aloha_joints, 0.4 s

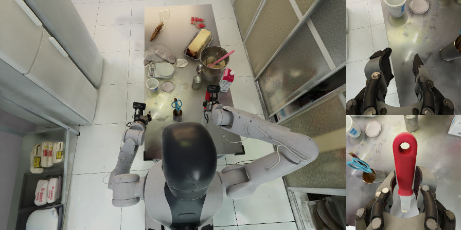R joints -104 47 116 -128 69 36 -2, 471 -202 262, 73 12 -67, 2 -99 -15, 32. L joints 74 -68 -80 -138 71 15 -81, 442 185 207, 81 -17 -56, -21 -98 0, 34. Camera 13 34 1182, 38 -2 -93, -6 -100 -1
[1.300, -1.191, -1.391, -2.408, 1.245, 0.270, -1.408, 0.28, -1.822, 0.823, 2.022, -2.231, 1.209, 0.634, -0.028, 0.26]

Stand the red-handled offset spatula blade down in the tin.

[1.300, -1.191, -1.391, -2.408, 1.245, 0.270, -1.408, 0.29, -1.926, 0.890, 2.185, -2.323, 1.305, 0.691, -0.355, 0.00]
